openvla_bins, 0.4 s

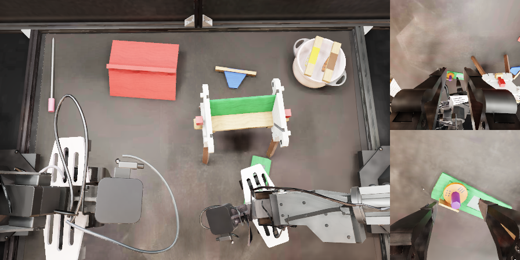R 136 160 643, 1 19 98, -32 -93 19, 55. L -135 102 452, 31 19 93, -1 -98 20, 21. Camera 705, -1 -20 -98

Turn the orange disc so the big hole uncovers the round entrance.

128 129 132 129 124 111 242 128 128 128 128 128 128 97
